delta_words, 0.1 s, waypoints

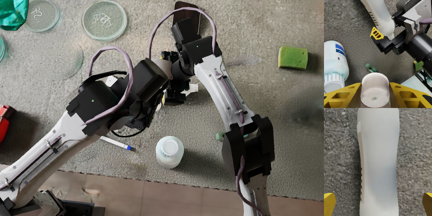R 7 958 344, -46 89 -3, -7 0 100, 92. L -24 783 228, 30 91 29, 40 -39 83, 28. Camera 1049, 0 96 27, 100 0 0

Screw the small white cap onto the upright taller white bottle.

R left 6 down 10 tipleft 1 open 1 L right 1 up 1 away 1 cw 1 close 14
